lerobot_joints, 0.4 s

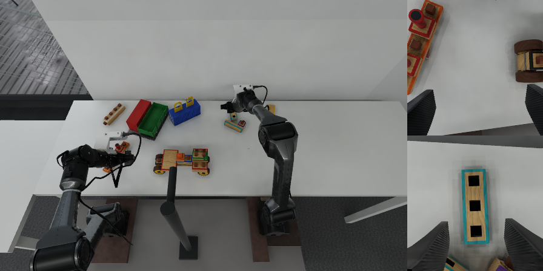R joints 13 121 -90 -7 35 11, 509 -199 72, 48 3 -88, 9 -100 1, 52. L joints 12 51 -37 -20 59 16, 192 273 150, 41 -18 -89, -2 -98 18, 83. Camera -175 -37 889, 54 0 -84, 0 -100 0
{"right_j1.pos": 13.1, "right_j2.pos": 121.3, "right_j3.pos": -90.1, "right_j4.pos": -7.2, "right_j5.pos": 35.0, "right_j6.pos": 11.3, "right_grip.pos": 56, "left_j1.pos": 12.3, "left_j2.pos": 50.9, "left_j3.pos": -36.8, "left_j4.pos": -20.0, "left_j5.pos": 59.4, "left_j6.pos": 15.6, "left_grip.pos": 90}

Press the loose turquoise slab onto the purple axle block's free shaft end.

{"right_j1.pos": 12.9, "right_j2.pos": 125.7, "right_j3.pos": -92.9, "right_j4.pos": -7.5, "right_j5.pos": 32.8, "right_j6.pos": 11.4, "right_grip.pos": 56, "left_j1.pos": 12.3, "left_j2.pos": 50.9, "left_j3.pos": -36.8, "left_j4.pos": -20.0, "left_j5.pos": 59.4, "left_j6.pos": 15.6, "left_grip.pos": 91}
